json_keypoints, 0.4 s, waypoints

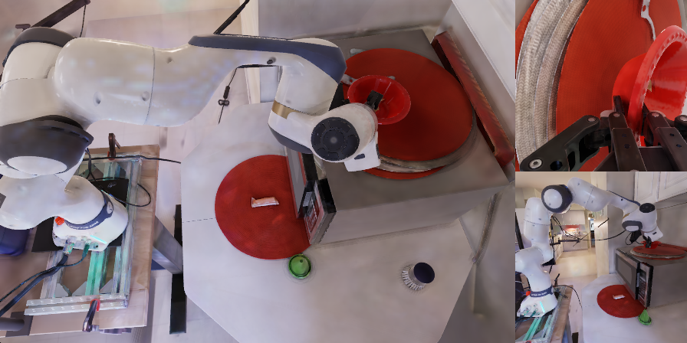R 752 92 381, 47 59 -66, 43 50 75, 16. Camera 459 -368 1028, 3 46 -89, 100 -8 -1
{"arm": {"points": [695.8, 21.9, 460.1, 743.9, 83.4, 367.2, 759.3, 101.5, 394.1]}}

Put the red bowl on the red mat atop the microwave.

{"arm": {"points": [713.6, 17.8, 427.7, 763.7, 78.0, 335.0, 778.8, 95.8, 361.6]}}
